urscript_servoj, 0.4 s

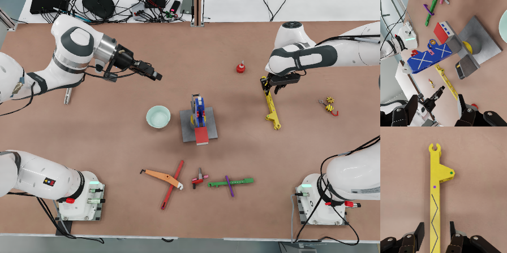R joints -8 21 28 -125 -9 128 -162, 460 -357 79, -25 -4 -97, -15 99 0, 42. L joints -19 -14 -6 -139 -65 119 -134, 373 162 335, -15 -78 -61, 49 47 -73, 62. Camera -124 9 1060, 38 3 -93, 2 -100 -3
servoj([-0.1411, 0.3638, 0.4829, -2.1764, -0.1592, 2.2327, -2.8318]) # right
rq_move(135) # right
servoj([-0.3312, -0.2462, -0.1115, -2.4240, -1.1273, 2.0772, -2.3398]) # left
rq_move(78) # left

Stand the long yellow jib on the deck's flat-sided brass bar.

servoj([-0.1886, 0.3441, 0.5107, -2.3171, -0.1812, 2.3495, -2.8170]) # right
rq_move(134) # right
rq_move(77) # left
